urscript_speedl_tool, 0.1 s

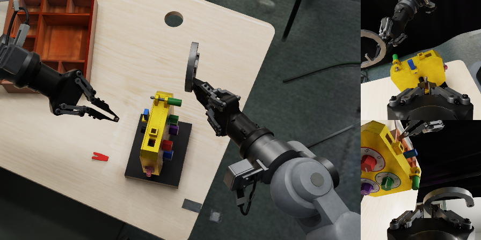R 27 816 419, -57 25 78, 5 -94 33, 13. L -128 834 355, 76 60 -24, -45 23 -86, 8. Camera 1015, 0 92 39, 100 0 0

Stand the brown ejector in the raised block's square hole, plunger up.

speedl(in_tool([0.028, 0.028, -0.039, 0.30, 0.05, 0.02]), a=5) # right
rq_move(255) # right
speedl(in_tool([0.049, -0.010, 0.019, 0.08, 0.23, -0.20]), a=5) # left
rq_move(255) # left
